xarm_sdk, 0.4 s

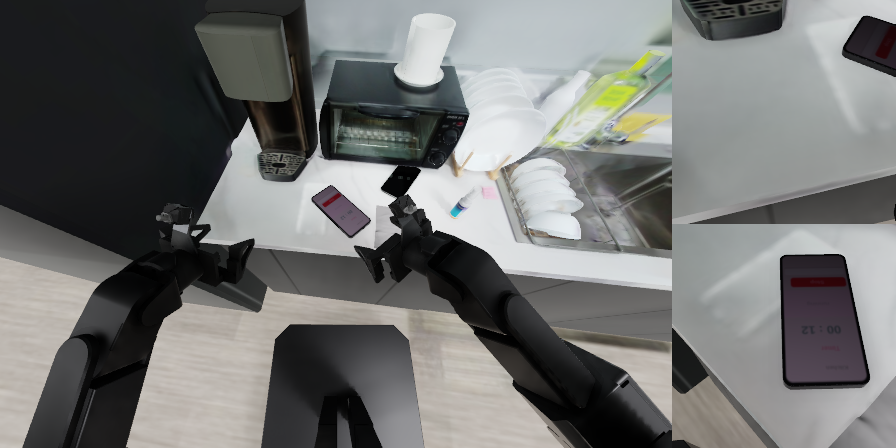R 410 -56 131, 63 53 -57, 65 -76 0, 99. L 404 243 133, 80 -26 -53, -31 -95 0, 99. Base. Camera 217 26 510, 50 0 -87, 0 -100 0
right.set_servo_cartesian([409.9, -55.7, 130.7, 179.6, -55.4, 40.7])
right.set_gripper_position(843)
left.set_servo_cartesian([403.8, 242.7, 132.5, -179.5, -57.8, -18.5])
left.set_gripper_position(842)
base.move(0.0, 0.0, 0.0)

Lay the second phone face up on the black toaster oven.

right.set_servo_cartesian([409.9, -55.7, 130.7, 179.4, -55.5, 40.8])
left.set_servo_cartesian([403.8, 242.8, 132.4, -179.6, -57.8, -18.3])
base.move(20.1, -5.0, 0.3)
